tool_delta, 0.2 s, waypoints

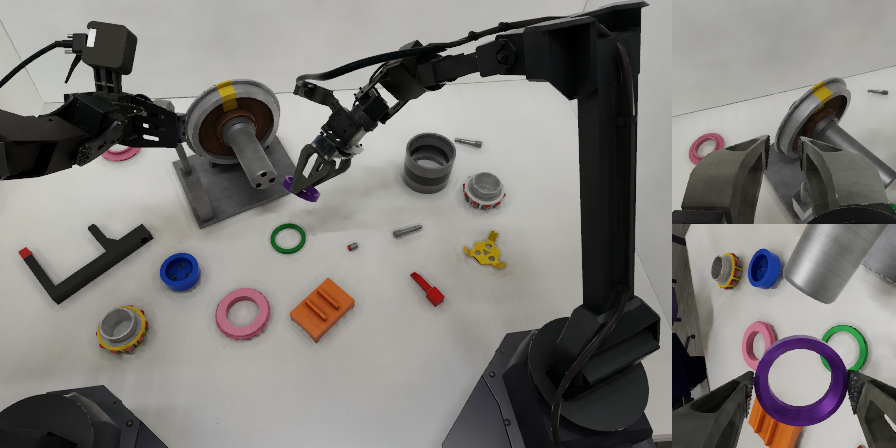R -54 591 479, -67 63 -39, 27 70 66, 61. L -257 474 523, 12 55 82, 98 7 -19, 24. Camera 715, -1 83 56, 100 1 0

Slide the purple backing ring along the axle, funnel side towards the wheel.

R491481501511507503459 L505512500492508503499
